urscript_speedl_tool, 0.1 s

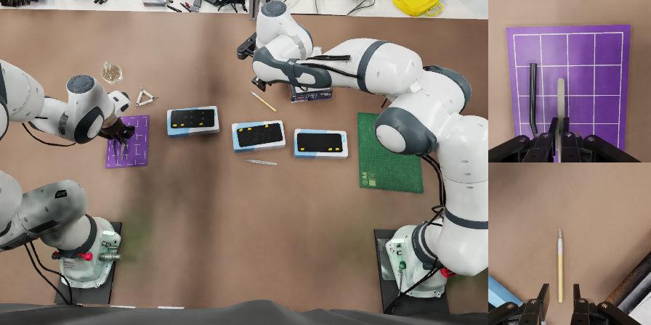R 82 1013 700, 1 100 0, 68 -1 73, 30. L -440 1084 512, -2 100 0, 100 2 6, 8. Camera 1118, 0 93 36, 100 0 0

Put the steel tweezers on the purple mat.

speedl(in_tool([0.000, 0.000, 0.000, 0.00, 0.00, 0.00]), a=5) # right
rq_move(168) # right
speedl(in_tool([0.001, 0.000, 0.018, 0.00, 0.00, 0.00]), a=5) # left
rq_move(255) # left
